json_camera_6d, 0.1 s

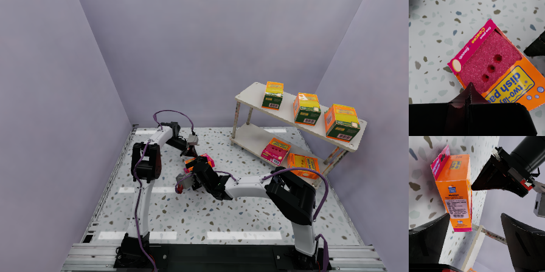R -19 143 843, -43 -23 87, -21 -92 -34, 86. L -44 112 940, 87 44 24, -19 72 -67, 0. Camera 809, -2 -70 -72
{"right": {"position": [-0.019, 0.143, 0.843], "rotation": [-0.879, 0.328, -0.346, -0.207, -0.916, -0.343], "gripper": 0.086}, "left": {"position": [-0.044, 0.112, 0.940], "rotation": [0.465, -0.533, -0.707, -0.186, 0.722, -0.667], "gripper": 0.000}}

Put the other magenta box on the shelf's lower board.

{"right": {"position": [0.001, 0.159, 0.848], "rotation": [-0.909, 0.319, -0.267, -0.224, -0.916, -0.332], "gripper": 0.085}, "left": {"position": [-0.049, 0.120, 0.944], "rotation": [0.499, -0.542, -0.676, -0.180, 0.698, -0.693], "gripper": 0.000}}
